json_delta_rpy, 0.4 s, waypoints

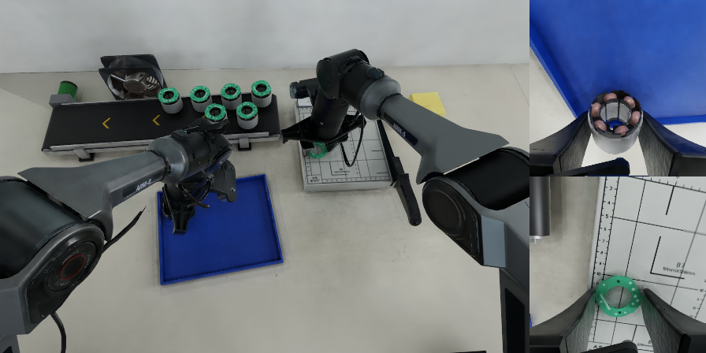R 452 -114 13, 4 2 -100, 18 -98 -1, 43. L 340 180 -7, -3 44 -90, -100 -3 2, 43. Camera 89 9 589, 46 -2 -89, -4 -100 0

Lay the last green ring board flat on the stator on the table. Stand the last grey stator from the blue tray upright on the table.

{"right": {"position": {"x": -0.8, "y": -1.8, "z": 7.3}, "rotation": {"roll": -0.3, "pitch": -0.3, "yaw": 0.0}, "grip": 0.36}, "left": {"position": {"x": -0.1, "y": 0.6, "z": 14.3}, "rotation": {"roll": -1.9, "pitch": -0.9, "yaw": 0.2}, "grip": 0.37}}
